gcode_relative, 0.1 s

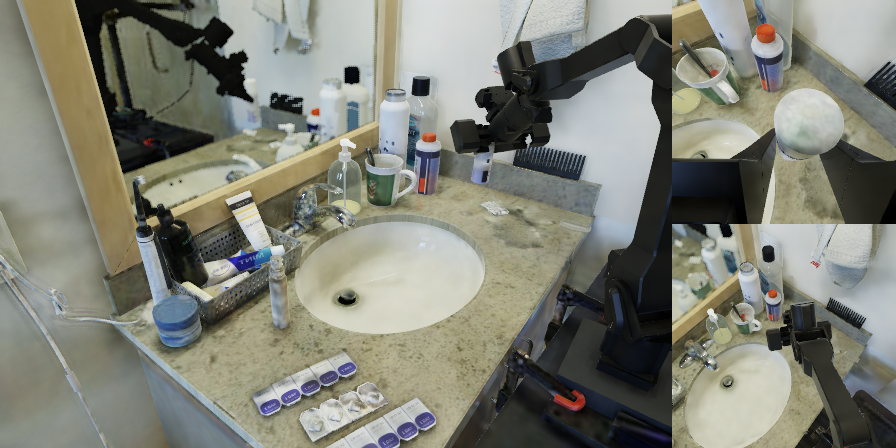R 349 -302 181, 52 -45 -72, -65 -76 1, 31. Camera 37 577 524, 54 -67 -51, -78 -62 -1

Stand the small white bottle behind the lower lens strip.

G91 G1 X6.9 Y8.4 Z-1.3 A-0.1 B-0.1 C1.1 S20.8
